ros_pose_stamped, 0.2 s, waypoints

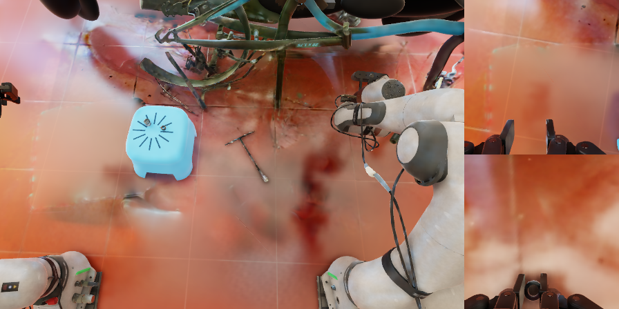R 680 -569 15, 42 -6 -91, -14 -99 0, 19. L 489 578 333, 21 3 -98, 14 -99 0, 36. Camera 85 -87 1034, 33 1 -94, 2 -100 -1
right_pose: {position: {x: 0.6802, y: -0.5690, z: 0.0149}, orientation: {x: 0.974, y: -0.068, z: 0.216, w: 0.016}}
right_gripper: {position: 0.0190}
left_pose: {position: {x: 0.4887, y: 0.5781, z: 0.3333}, orientation: {x: -0.992, y: -0.067, z: -0.107, w: 0.005}}
left_gripper: {position: 0.0361}

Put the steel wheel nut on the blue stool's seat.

right_pose: {position: {x: 0.6807, y: -0.5691, z: 0.0152}, orientation: {x: 0.974, y: -0.068, z: 0.217, w: 0.016}}
right_gripper: {position: 0.0002}
